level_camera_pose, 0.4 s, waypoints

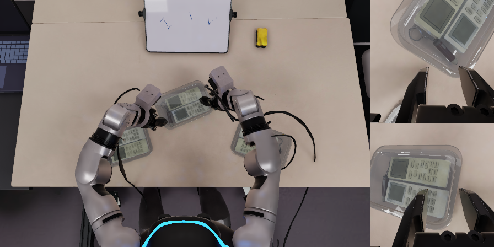R 53 794 254, -54 77 34, 78 31 54, 37. L -95 795 185, 46 88 14, 77 -32 -55, 37. Camera 846, -2 98 21, 100 2 0
R513699314446577534578531554037 L476699296546588514577468445037

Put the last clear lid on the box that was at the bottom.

R513699310445577533578533554037 L479698294548587514576467444036
